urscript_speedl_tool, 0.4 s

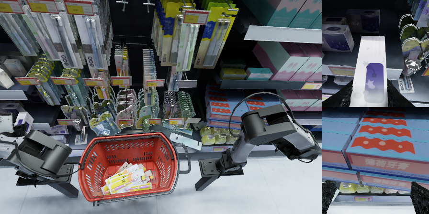R 569 686 435, -4 46 88, 100 -1 5, 93. L -562 727 406, -13 48 87, 99 3 13, 32. Camera 804, 8 79 61, 100 -9 0

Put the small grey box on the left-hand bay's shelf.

speedl(in_tool([0.001, 0.006, -0.001, -0.02, 0.00, -0.03]), a=5) # right
rq_move(0) # right
speedl(in_tool([0.045, 0.011, 0.114, -0.04, 0.01, 0.08]), a=5) # left
rq_move(198) # left
